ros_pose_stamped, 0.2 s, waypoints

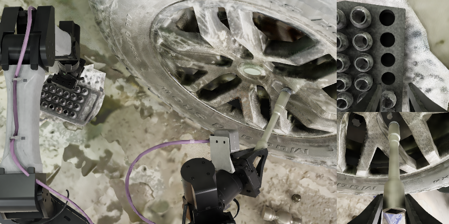R 327 -80 397, 93 -24 -27, 6 -64 77, 21. L 337 507 61, -5 25 -97, 98 22 1, 26. Camera 68 -33 1138, 30 19 -93, 54 -84 0
right_pose: {position: {x: 0.3272, y: -0.0800, z: 0.3971}, orientation: {x: 0.752, y: 0.265, z: 0.502, w: 0.335}}
right_gripper: {position: 0.0213}
left_pose: {position: {x: 0.3369, y: 0.5072, z: 0.0614}, orientation: {x: -0.619, y: -0.775, z: -0.083, w: 0.098}}
left_gripper: {position: 0.0256}

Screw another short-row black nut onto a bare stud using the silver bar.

right_pose: {position: {x: 0.3312, y: -0.0700, z: 0.3985}, orientation: {x: 0.751, y: 0.269, z: 0.511, w: 0.321}}
right_gripper: {position: 0.0000}
left_pose: {position: {x: 0.3369, y: 0.5082, z: 0.0622}, orientation: {x: -0.617, y: -0.776, z: -0.081, w: 0.098}}
left_gripper: {position: 0.0251}
